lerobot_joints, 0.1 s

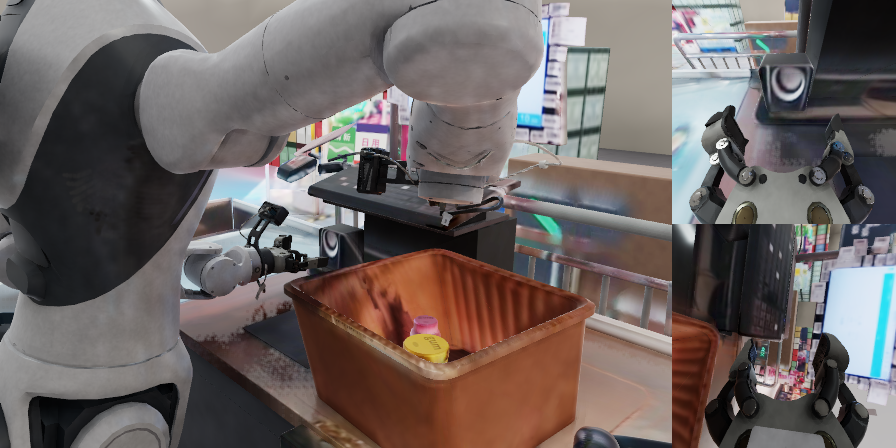R joints -84 21 72 -131 -84 14 -4, 429 -203 314, 73 64 -24, 23 10 97, 83. L joints -85 81 112 -97 82 19 7, 471 162 77, 100 -5 -8, -5 -100 0, 113. Camera -317 -750 483, 66 70 -27, 72 -69 -1
{"right_j1.pos": -83.8, "right_j2.pos": 20.5, "right_j3.pos": 71.7, "right_j4.pos": -131.0, "right_j5.pos": -84.1, "right_j6.pos": 14.0, "right_j7.pos": -4.2, "right_grip.pos": 68, "left_j1.pos": -84.9, "left_j2.pos": 80.7, "left_j3.pos": 111.8, "left_j4.pos": -96.8, "left_j5.pos": 82.1, "left_j6.pos": 19.3, "left_j7.pos": 6.6, "left_grip.pos": 93}

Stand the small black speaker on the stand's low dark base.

{"right_j1.pos": -83.8, "right_j2.pos": 20.5, "right_j3.pos": 71.7, "right_j4.pos": -131.0, "right_j5.pos": -84.1, "right_j6.pos": 14.0, "right_j7.pos": -4.2, "right_grip.pos": 69, "left_j1.pos": -83.4, "left_j2.pos": 80.4, "left_j3.pos": 111.8, "left_j4.pos": -98.2, "left_j5.pos": 82.3, "left_j6.pos": 19.4, "left_j7.pos": 6.7, "left_grip.pos": 94}
